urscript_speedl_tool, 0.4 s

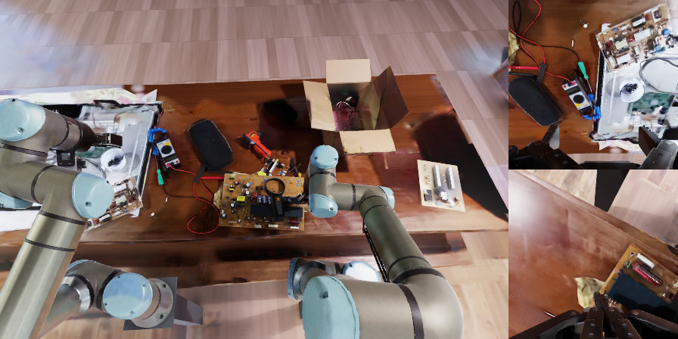R 199 992 440, 0 100 0, -86 0 -51, 0. L -434 661 470, -3 89 46, -100 -2 -3, 88. Camera 1084, -1 86 50, 100 1 0

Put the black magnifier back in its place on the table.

speedl(in_tool([-0.029, 0.037, -0.054, 0.00, 0.01, 0.25]), a=5) # right
rq_move(133) # right
speedl(in_tool([0.000, 0.000, 0.000, 0.00, 0.00, 0.00]), a=5) # left
rq_move(0) # left
